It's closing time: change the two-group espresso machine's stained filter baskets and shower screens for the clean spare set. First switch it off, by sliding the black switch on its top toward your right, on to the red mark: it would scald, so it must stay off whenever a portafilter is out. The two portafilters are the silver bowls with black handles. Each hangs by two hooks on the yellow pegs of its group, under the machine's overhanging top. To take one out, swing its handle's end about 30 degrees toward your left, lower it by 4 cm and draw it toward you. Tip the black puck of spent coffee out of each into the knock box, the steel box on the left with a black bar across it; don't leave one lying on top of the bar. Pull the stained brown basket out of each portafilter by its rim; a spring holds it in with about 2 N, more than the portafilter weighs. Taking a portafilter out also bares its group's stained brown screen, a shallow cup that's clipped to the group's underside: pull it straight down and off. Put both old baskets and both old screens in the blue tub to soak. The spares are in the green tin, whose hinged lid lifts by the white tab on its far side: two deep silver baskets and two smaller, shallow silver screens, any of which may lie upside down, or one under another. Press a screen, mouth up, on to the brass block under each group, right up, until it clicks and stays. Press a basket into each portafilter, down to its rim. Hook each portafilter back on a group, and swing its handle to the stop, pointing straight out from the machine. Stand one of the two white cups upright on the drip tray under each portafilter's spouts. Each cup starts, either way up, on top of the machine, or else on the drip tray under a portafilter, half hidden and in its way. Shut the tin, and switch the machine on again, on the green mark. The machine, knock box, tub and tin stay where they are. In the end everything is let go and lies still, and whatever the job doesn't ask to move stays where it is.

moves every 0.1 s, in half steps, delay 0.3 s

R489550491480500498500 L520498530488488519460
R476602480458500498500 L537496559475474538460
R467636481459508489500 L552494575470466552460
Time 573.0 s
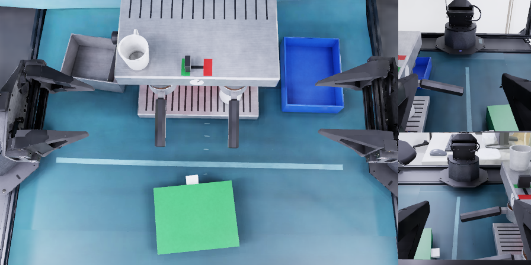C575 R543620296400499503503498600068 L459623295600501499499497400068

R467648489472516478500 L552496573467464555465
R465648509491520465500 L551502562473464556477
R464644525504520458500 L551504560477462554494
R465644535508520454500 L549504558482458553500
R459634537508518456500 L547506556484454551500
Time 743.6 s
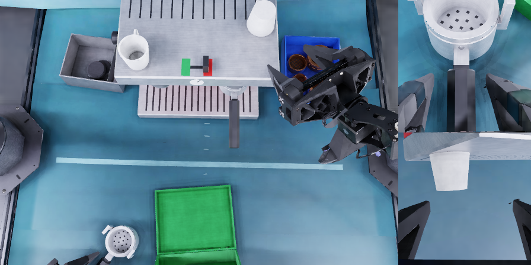C575 R536630323448545572417494444067 L452691237549558565580500440042

R511520535511460517500 L498500498500502500472
R507520537514464519500 L498500498500502500481
R503524538516470521500 L498500498500502500481
R501528538516470519500 L498500498500502500481
R495540538517470517500
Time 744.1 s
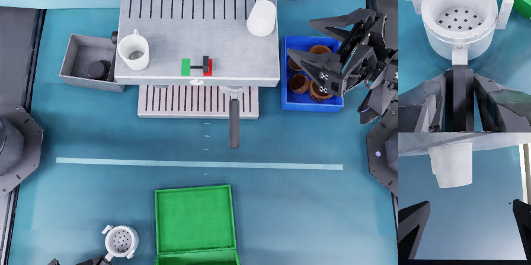C575 R542630333419533549446489417067 L452691237550558565579500439020

R489548535514470519500
R483548539508474527500 L498468500
R482548543505476533500 L498434504
R488536527500486524500 L510424545502500502490
R495522514493496513500 L523432590504500504490
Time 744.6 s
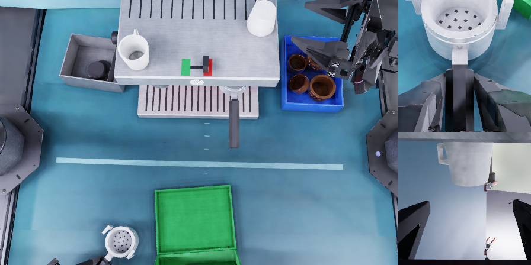C575 R542633341407513535464498407067 L452691237550558564579500438020

R496514504492500505500 L535456631503496506490
R498516502490500501500 L543472654501492506490
R498516500492500501500 L543484660500490504490
R498514500492500501500 L541488660496486504490
R498512500492500501500 L539488658494482501490
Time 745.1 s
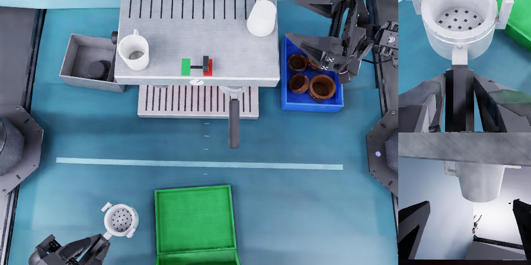C575 R540637345404502528472498404067 L454680251549559564577504437020

R498508498 L539488660492478499490
R498506496 L537490660490476497490
L539490658490474495490
L539490636494482496490
L540488616498488496490
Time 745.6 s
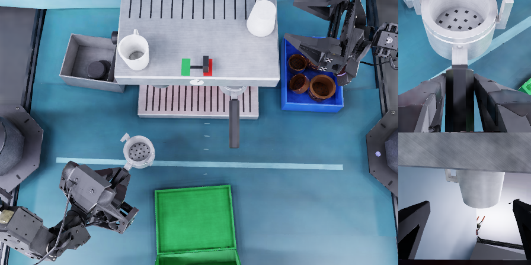C575 R540638345404502528472495404067 L463678288539563567585503447020

L542488596
L544488592
L535488563
L523488534
L515492509
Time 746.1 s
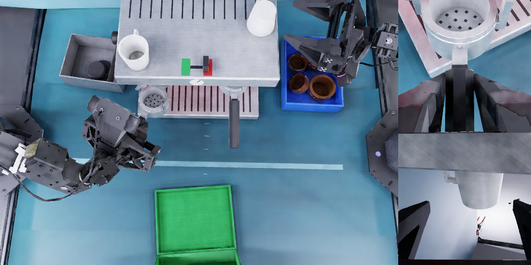C575 R540638345404502528472494404067 L470677310534565568589500454020

L514492505
L514492505
L512492505
L508496505
L503498506
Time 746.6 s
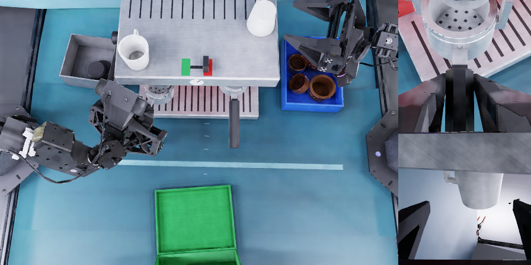C575 R540638345404502528472494404067 L473676316534565568589500455020

L501498506
L500498504
hold
hold
hold
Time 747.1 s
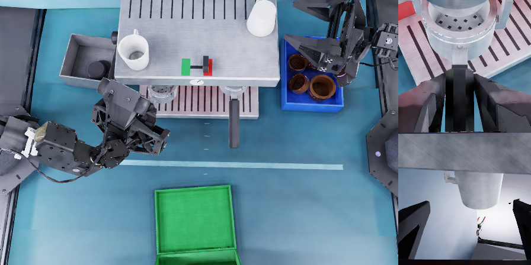C575 R540638345404502528472494404067 L474676316535564568589500455020

R476496504502506500500 L502498504504498500490
R449494506502510500500 L503496508506496501490
R429490506504512498500 L503498506506496501490
R425486508504514500500
R453488510504512500500 L500496500
R477490506502506500500 L500492500
R493494507 L500494500
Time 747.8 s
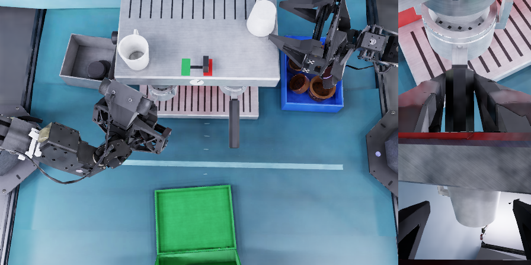C575 R532639346406503533467495406067 L474675317533562571590502456020

R496496506 L500494498
R496494504 L500496500500500498490
R496496504 L502496502502500496490
R496496500504500500460 L500496504
R498496500502500500460
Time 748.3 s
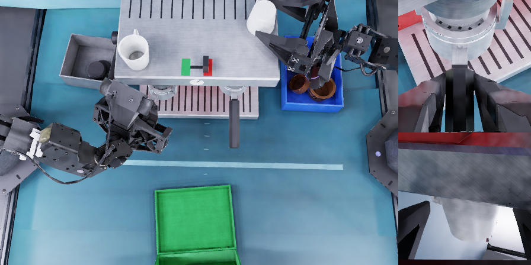C575 R527638347407503536463495407067 L474675317533562571590502457020

R500498500500500500460
R500498500500500500460
R500498500500500500460
R502498502500500502460
L498498502502500498490
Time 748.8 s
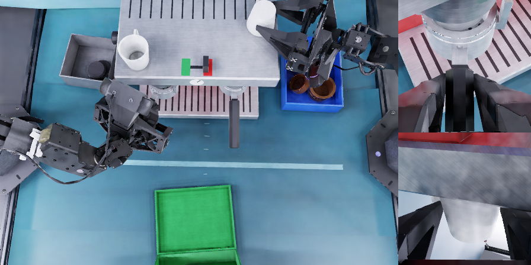C575 R527638347407503537463497407046 L475674318534561572590502456020

L498498502504500498490
L500494502506500497490
L498494500508500497490
R520480496 L498498498506500499490
R537460487
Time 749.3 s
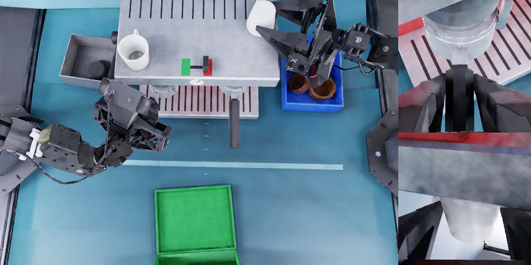C575 R527637347407502536464497407046 L475674318534559573590501457020

R569462472488502501490 L498504496
R590480459474504500490 L498504496
R584508455456506500490 L498504498
R570528458444510501490 L498502498
R557542461436512503490
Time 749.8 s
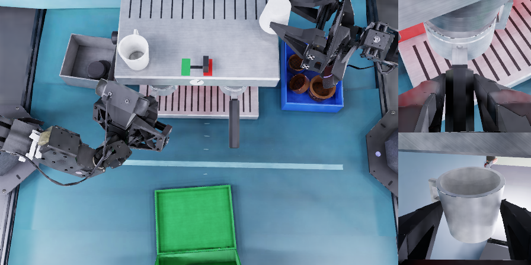C575 R536631343407503536464488408046 L475673319535557575590500457020

R554546460433514504490 L498502496
R550548458435516509490
R550550458437518511490
R544550460435516513490
R537550465435518513490
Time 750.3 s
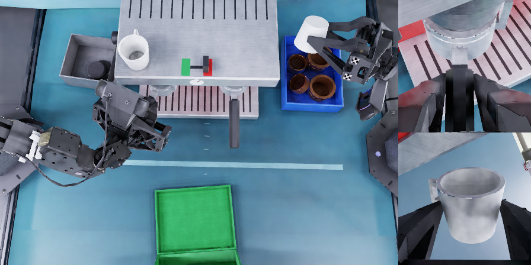C575 R550636335411515542457445428046 L474673318535556575590501457020

R522550472435518511490
R510550473433516508490
R500550480431518506490
R493550483430520502490
R487552487430524498490
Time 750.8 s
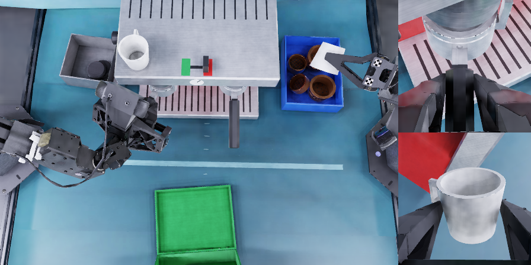C575 R557644327414526545459414470046 L474673318535556575590501457020

R479546486432526496490
R475542488436534497490
R473542488442538495490
R471540488454538496490
R473538490462540499490
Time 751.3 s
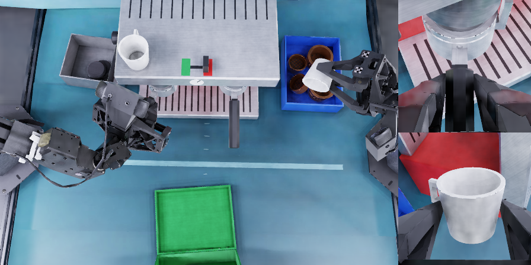C575 R555653324421545542461410521046 L474673318535557575590501457020

R475536492470542501490
R473534490475542506490
R473532492481542510490
R475530492487544513490
R475530492492540519490
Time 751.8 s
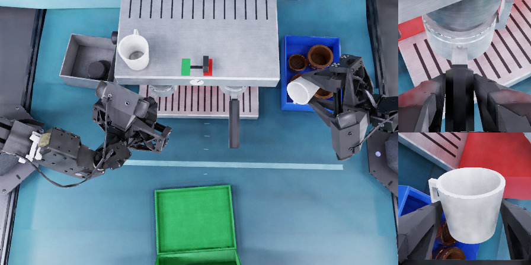C575 R550661321434559547477425562046 L474673318535557575590501457020

R473528492498538524490
R473526492501534530490
R471524490503532534490
R471524490505526541490
R471524490506522545490
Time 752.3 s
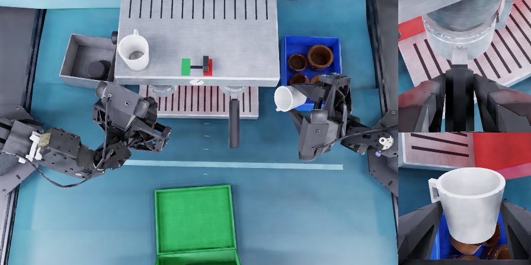C575 R545670319444555562515433573046 L474673318535557575590501457020

R471522490504516550490
R471522488503512554490
R471522486499506558490
R471522486495500560490
R473522486487494561490
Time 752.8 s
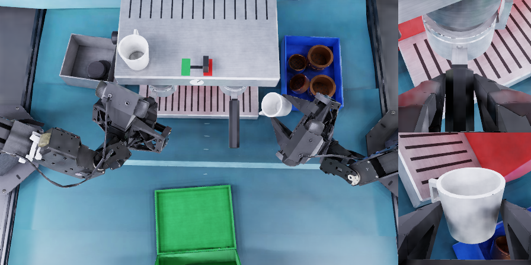C575 R539676317442539572548445568046 L474673318535557575590501457020

R473520486483492565490
R483510489491492541490
R493498491500494518490
R498492496503496506490
R500490498
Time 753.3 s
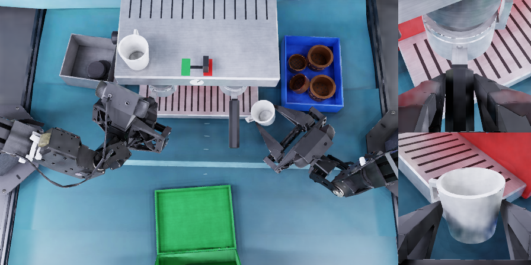C575 R533683315431518570567480571046 L474673318535557575590501457020

R502490496
R502490498
R504494498
R504496498
R502498500
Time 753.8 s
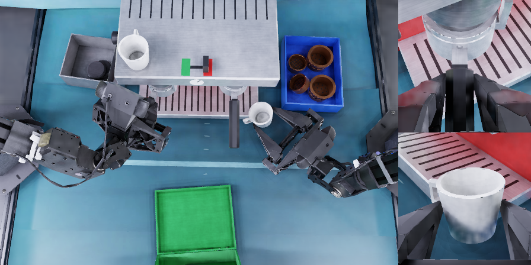C575 R532683314429514569567483573046 L474673318535557575590501457020

hold
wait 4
R480500522502510504490 L502494500502502498490
R460504543503520506490 L502490500504502496490
R447504562505526508490 L502486500504502494490
R442506565505528508490 L500484500506502495490
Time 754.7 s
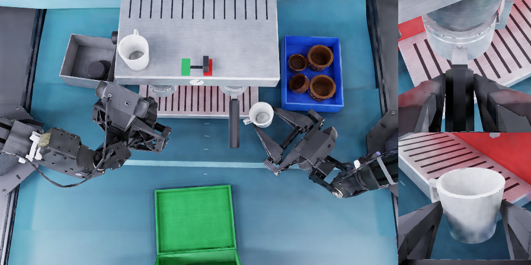C575 R532682314428513568567483573046 L474673318535557575590501457020

R440506563505528510490 L500488500
R443502557505526510490 L500492500
R458502543503518508490 L500494500
R467506533501514506490 L498496500
R470508528501512506490
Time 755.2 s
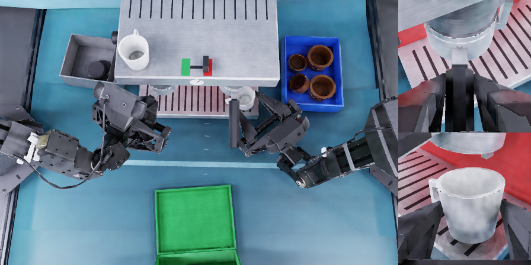C575 R522684326442507581580486559046 L475671318537553576590500456020

R478510518502508502490
R487508513 L504498498500486500490
R493508507 L510498495500472500490
R496508506 L517500493500464500490
R496508506 L519500494500460500490
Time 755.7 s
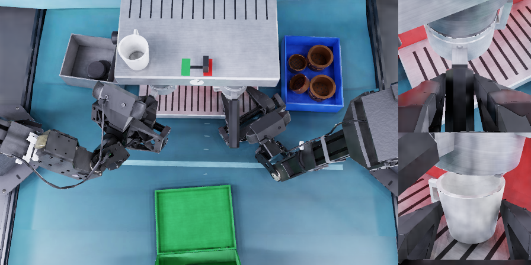C575 R516684332449502586585489551046 L474671318536553577591500458020

R496506506 L512500497498474500490
R498506506 L514500495498474500490
R498510504 L516500497498470500490
R498508504 L512500499500474500490
R498508506 L514502501500474500490
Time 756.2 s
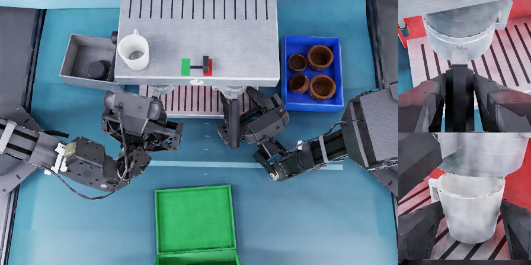C575 R516684332449501586585489551046 L477671318519553583598500478020

R498508504 L516502501498470498490
R498508504 L514500505498474498490
R498506504 L508502505498484498490
R498508504 L504502502498492500490
R498508506 L502502502
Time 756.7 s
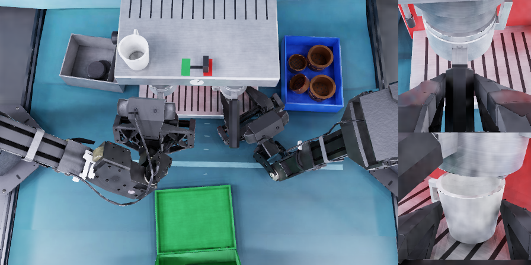C575 R516684332449501586585489551046 L479670317503552585600501496020

R498508504
R498508504 L502502502
R498508504
R498508504
R498508504
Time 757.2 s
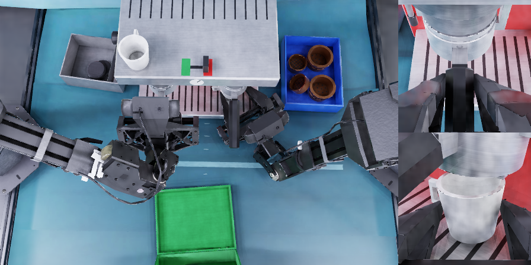C575 R516684332449501586585489551046 L480670317499553585600500501020

R498508504
R500508504
R500506504
R502508504
R500506504
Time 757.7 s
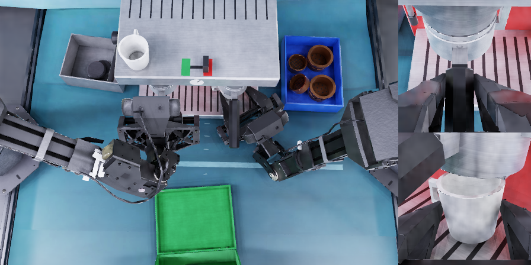C575 R516684332449502586585489551046 L480670317498553585600500502020

R500508504
R500508504498502498515 L500502502500500500523
R500508504498502498515 L500502502500500500523
R500506504498502498513 L500500500500500500519
R502502504
R500500504 L500496502
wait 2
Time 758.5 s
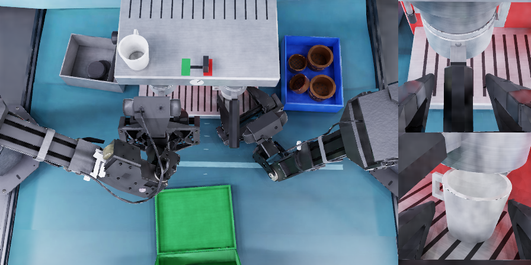C575 R515685332449503586585489551059 L480671317498553584600500502041

hold
R502500504
R525494462 L501474464494502499500
R549488422 L500452430488504501500
R566482383500496496460 L498442424468514499526
R564472361502488494460 L498446432448524500526
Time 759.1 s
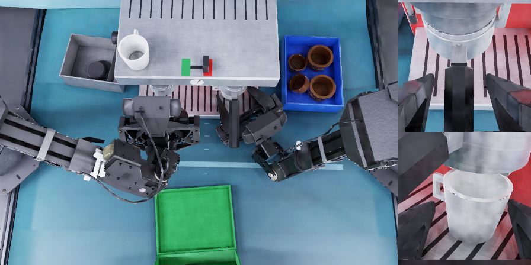C575 R516685332450503587586489550059 L480670317497554584600501503041

R566456357505478482460 L496452455438532495515
R568446359506470472474 L495458469437534491500
R568440359505462470488 L492462475439538485500
R568440359500456472500 L490464473443540481500
R561434371486464473500 L490462471448544474500
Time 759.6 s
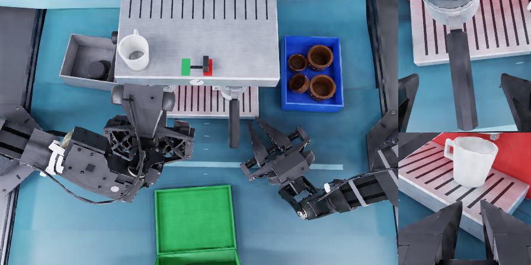C575 R530681306445508583579476556000 L480658304511579560599498484066

R556426382476472470500 L490462471452546470500
R528418430458494468500 L490464477459546460500
R503416470449512468500 L492466481466542453500
R480408500441516467500 L493466487477538444500
R471402510437512467500 L493468493485534439500
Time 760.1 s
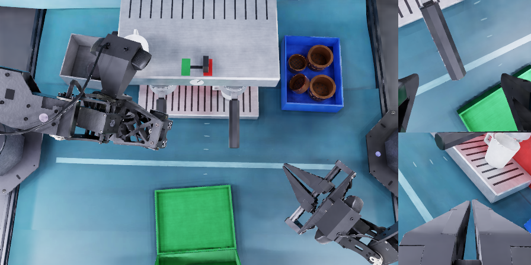C575 R541669283433528569558463572000 L477649300538589523587473459066

R457398529440506475500 L492474499497524436500
R444400543443502483500 L492474505506516434500
R429418576456512494500 L489474509519508435500
R419436600470524501500 L489474515527500438500
R414448611480526504500 L487474515537494441500
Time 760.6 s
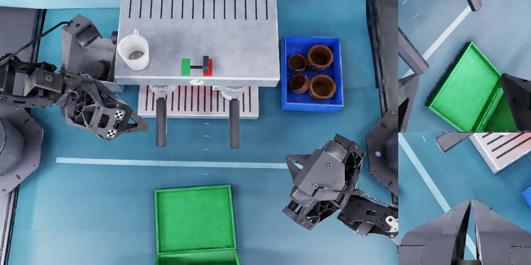C575 R537651285454571553556477580000 L474640298576565498552438441066

R412456613484522505500 L485472511543494445500
R410454615485516509500 L485476515550486454500
R408454615487512511500 L482482521551476462500
R415478583491506511500 L481496533550464482500
R420504549495502510500 L481506541550458496500
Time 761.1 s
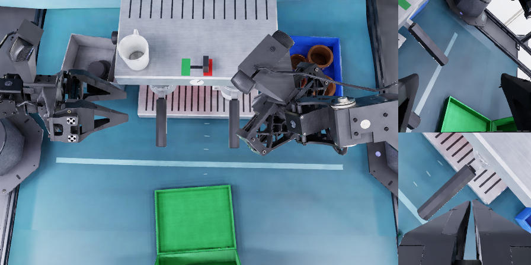C575 R519640312465583543569492572000 L470631302598519511520444419066

R423508510499498508500 L484522547547454514500
R424502494501496506500 L484530549546450524500
R427494490501496506500 L484530547543450536500
R427488488501496506500 L488524543539450539500
R449488486502496504500 L491518539535450543500
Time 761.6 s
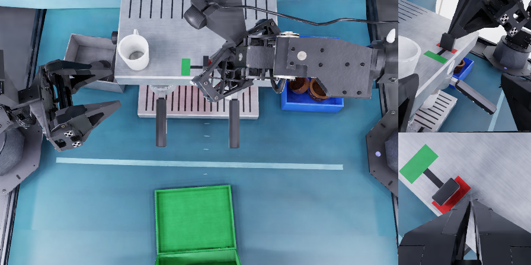C575 R504642326465584541572497569000 L465630310590504543543478412066

R469486483502496504500 L491520535532450547500
R482482480501496506500 L494516520519468532500
R483484483501496506500 L498508504509484515500
R483482483501496508500 L502506498504494504500
R482482480501496508500 L504504494
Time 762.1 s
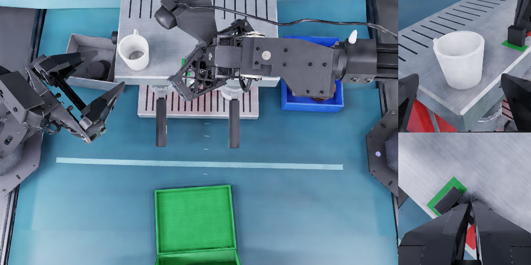C575 R498643326465584541572496569000 L462633319568513572571516431066

R483482483501496508500 L504506494
R481484482501496506500 L504504494
R481482482501496506500 L502502496
R483484483501496506500
R481484482501494508500
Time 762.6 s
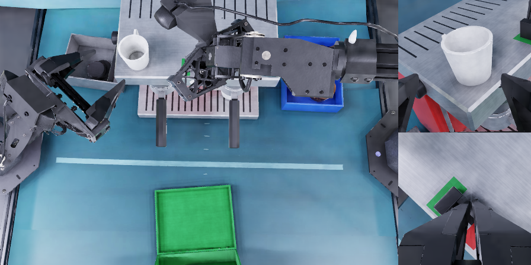C575 R498643326466584541572496569000 L462633319566513574572518433066

R483482483501494508500
R481484482501496508500
R481484482501496508500
R481484482501494508500
R483482483501494508500
R482484480501494508500
R481480482501496508500
R481482482501496508500
R493464459502482500540 L521504516498500500496
R505448436503468492540 L539510533
R501456394501448484537 L552512551
R488470358500436482518 L555514557
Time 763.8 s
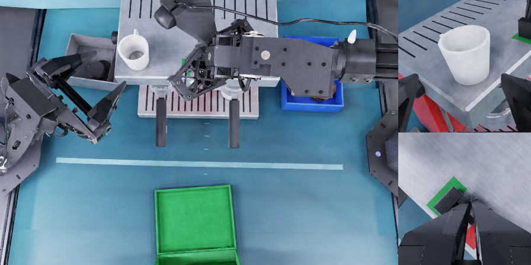C575 R498642327467585541572494570009 L463634318566513573571518432066

R486484352500430478505 L537508537
R493492369500434478500 L516502519
R494502379502434476500 L505498506
R494502379500434478500 L502496502
R494502375500432478500 L500496504
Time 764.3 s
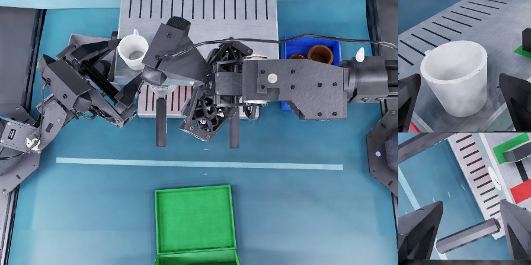C575 R499640308469591528537484591046 L472637326566514574572519433063

R496502375498432480500 L500496504
R494502375498430482500 L500496504500500500460
R496502377495430484500 L499498506500500500460
R498500375495430486500 L498498504500500500460
R500500376493430487500 L498500502500500500460
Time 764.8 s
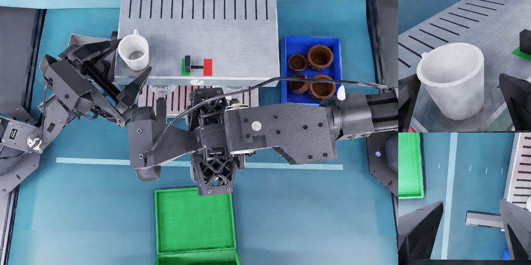C575 R499645283480597513478483596046 L473636326566514574571518432050

R501502374493430487500 L498500500502500500460
R500502376493430489500 L500500500502500500460
R503500374491428491500 L483480485
R502502376489428493500 L469460467
R504498376486428495500 L456452424495510492490
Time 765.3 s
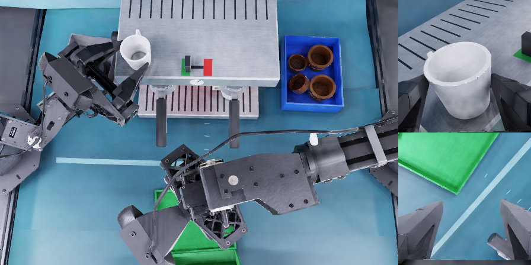C575 R498649261491600501431493572046 L473636327566514574571518432049

R504496376486428497500 L453456390488518481490
R506496376484428501500 L467480367478530470490
R508496378484428503500 L481506362475536464490
R510518386484438505500 L492570401486524477490
R513540397486448505500 L495622441501512492490
